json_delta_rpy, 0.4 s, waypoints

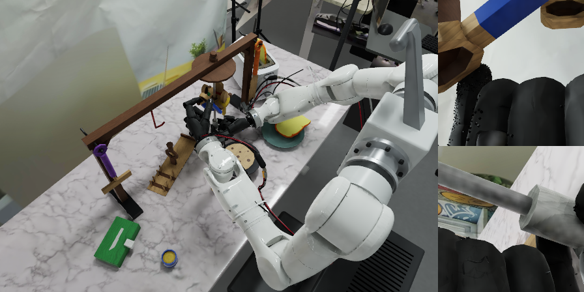R 577 -103 50, 87 11 -48, 5 -99 -13, 19, tips 23 -138 206, 32 -151 190, 12 -122 113, 25 -126 115, 25 -115 98. L 529 2 302, 18 -84 51, 92 -4 -39, 28, tips -14 147 191, -3 174 194, -8 130 109, -4 126 98, 9 126 85. Camera 41 551 1052, 36 -46 -81, -79 -61 0

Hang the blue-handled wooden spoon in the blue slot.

{"right": {"position": {"x": 0.0, "y": -0.1, "z": -0.1}, "rotation": {"roll": -0.1, "pitch": 0.0, "yaw": 0.0}, "grip": 0.00, "thumb": {"thumb_x": -0.9, "thumb_y": -0.3, "thumb_z": 0.2}, "index": {"index_x": 0.0, "index_y": -0.1, "index_z": 0.1}, "middle": {"middle_x": -0.1, "middle_y": 0.0, "middle_z": -0.1}, "ring": {"ring_x": -0.1, "ring_y": 0.0, "ring_z": -0.1}}, "left": {"position": {"x": 44.8, "y": -13.1, "z": -13.9}, "rotation": {"roll": -5.8, "pitch": 0.5, "yaw": 1.8}, "grip": 0.00, "index": {"index_x": -0.2, "index_y": 0.3, "index_z": 0.1}}}
